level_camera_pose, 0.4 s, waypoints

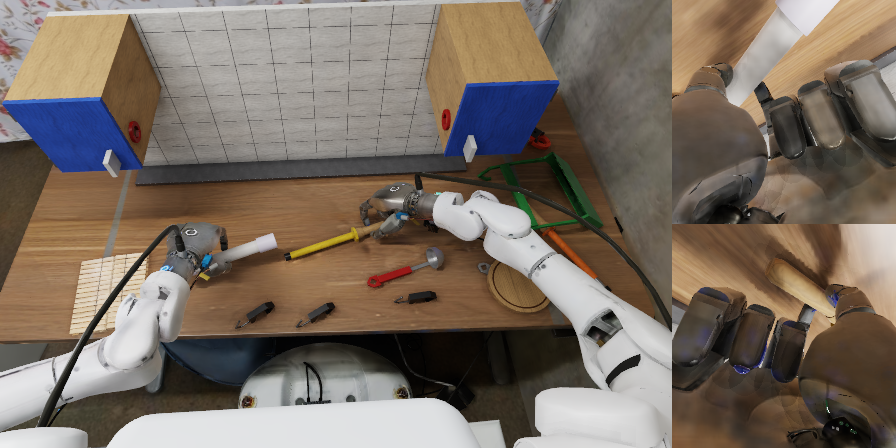R 83 883 525, -25 96 -9, 36 0 -93, 16, tips -41 -153 237, -40 -177 238, -19 -147 138, 2 -150 134, 22 -156 126. L -241 823 420, 0 99 12, -34 -12 93, 23, tips -70 152 225, -71 186 226, -35 155 128, -17 158 123, 1 165 116. Camera 903, 0 85 52, 100 0 0
R521721381475596491536500407016t500500500i500500500m500500500r500500500l500500500 L440706355500599512466488593023t500500500i500500500m500500500r500500500l500500500

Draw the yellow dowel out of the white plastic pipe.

R521721381476597491536501407039t494511504i497492502 L444700362499595530469471590000
